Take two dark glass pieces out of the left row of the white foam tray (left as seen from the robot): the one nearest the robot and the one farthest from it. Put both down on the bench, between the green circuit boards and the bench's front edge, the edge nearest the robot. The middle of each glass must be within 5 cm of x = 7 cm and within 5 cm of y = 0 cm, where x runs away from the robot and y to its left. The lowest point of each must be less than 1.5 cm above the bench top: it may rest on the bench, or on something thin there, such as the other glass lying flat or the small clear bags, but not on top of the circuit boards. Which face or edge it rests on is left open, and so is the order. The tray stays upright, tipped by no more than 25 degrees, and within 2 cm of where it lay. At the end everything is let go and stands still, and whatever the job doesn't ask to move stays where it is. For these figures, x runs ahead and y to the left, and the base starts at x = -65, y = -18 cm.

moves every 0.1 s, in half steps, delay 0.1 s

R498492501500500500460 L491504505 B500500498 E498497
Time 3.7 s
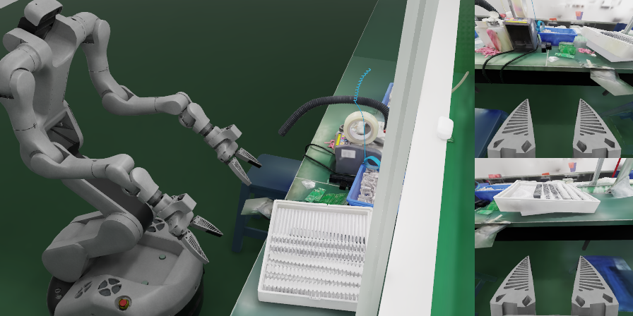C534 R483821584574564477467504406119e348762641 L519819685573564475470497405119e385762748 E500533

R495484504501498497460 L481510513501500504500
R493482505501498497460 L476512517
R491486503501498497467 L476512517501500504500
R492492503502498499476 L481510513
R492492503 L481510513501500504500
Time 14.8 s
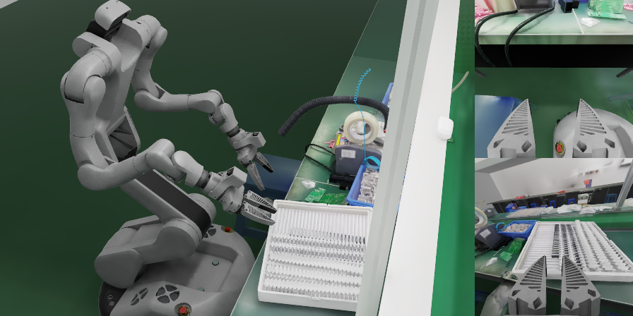C534 R532785582585552494484514402040e393765623 L533842706555582484470502405119e415762756 E500533

B512504500
B508503500
B504503500
hold
hold
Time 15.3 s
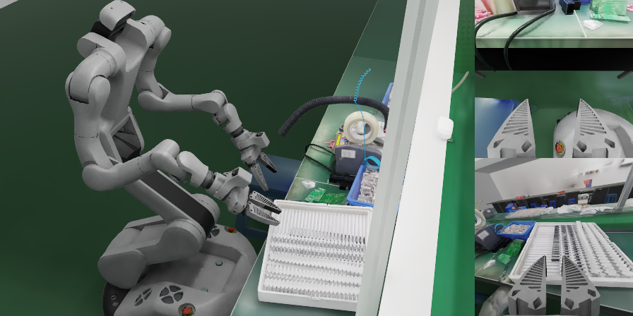C534 R535785582585552494484514402040e397765622 L537842706555582484470502405119e419762756 E500533

hold
R518514498
R533524497499502503500
R537522497
R525510498501500502500
R518512498
R517516500
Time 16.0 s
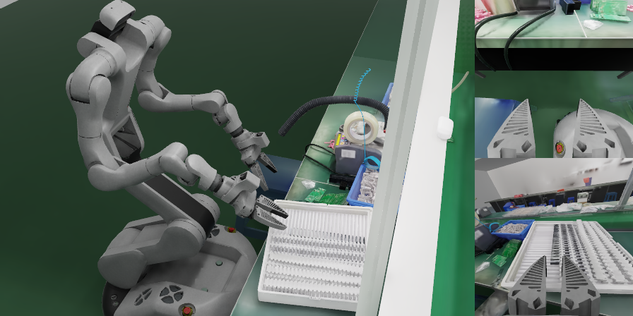C534 R541790581584553493483513402040e401764622 L537842706555582484470502405119e419762756 E500533

R517516500
R515512499
R511510500
R509508501
R509508501498500501500
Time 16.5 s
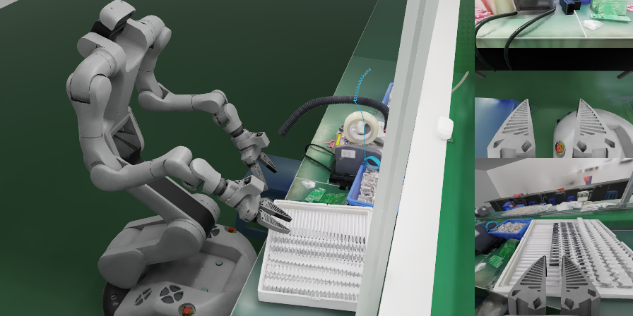C534 R543793580584553493483514402040e403764622 L537842706555582484470502405119e419762756 E500533

R509508501
R511508500
R509508501e500498489
R505504502e499500490
hold
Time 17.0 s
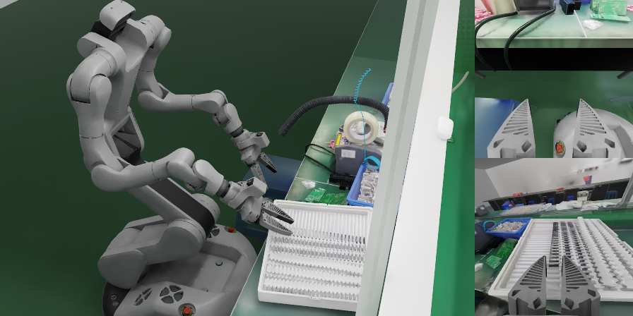C534 R545794580584554492483513402040e404764621 L537842706555582484470502405119e419762756 E500533

R503500503
R504500505
R502500506
R501500504
hold
hold
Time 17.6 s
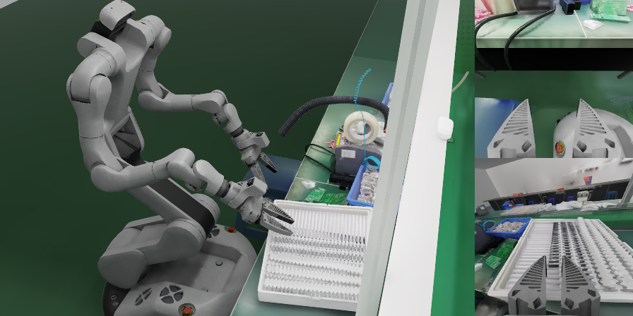C534 R545794580584554493483513402040e403763620 L537842706555582484470502405119e419762756 E500533

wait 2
R503506501
R503510503
R503510503
R503510501
R502510499
R501508497
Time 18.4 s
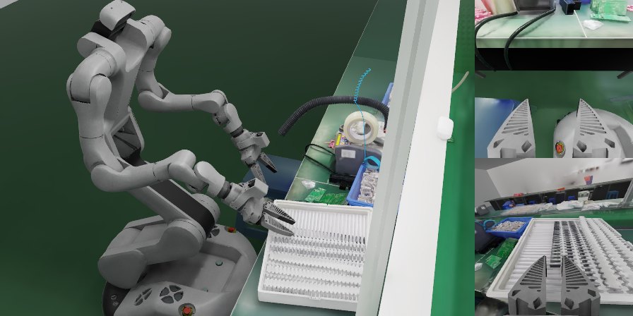C534 R546796581584553493484513402040e403764621 L537842706555582484470502405119e419762756 E500533

R501508496
R501510497
R501506497
R499504496
R499502496
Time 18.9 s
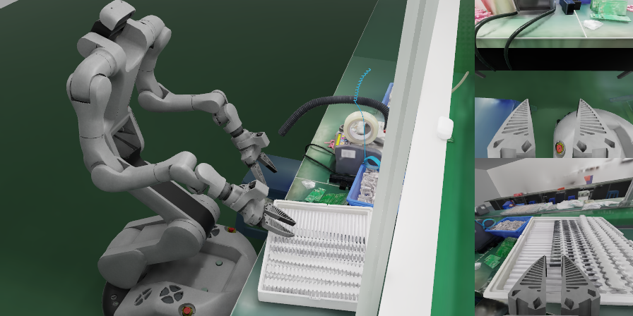C534 R547798581584553493484513402040e403764621 L537842706555582484470502405119e419762756 E500533

R499502496
R499502496
R499502496
hold
hold
hold
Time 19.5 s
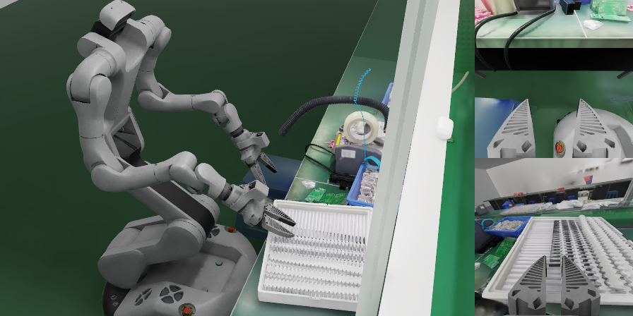C534 R547798581584553493483513402040e403764621 L537842706555582484470502405119e419762756 E500533

R499500498501500502495
R499500498501500502495
R500500500500500500492
R500500500500500500492
R499500498500500500492
R500500500500500500492
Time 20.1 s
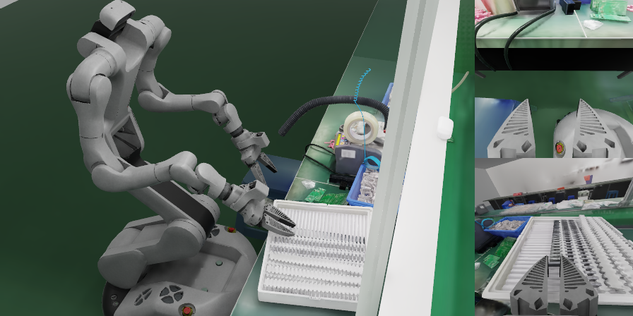C534 R547798581584554493483513402030e404763621 L537842706555582484470502405119e419762756 E500533

R500500500500500500495
R500500500500500500495
R500500500500500500506
hold
hold
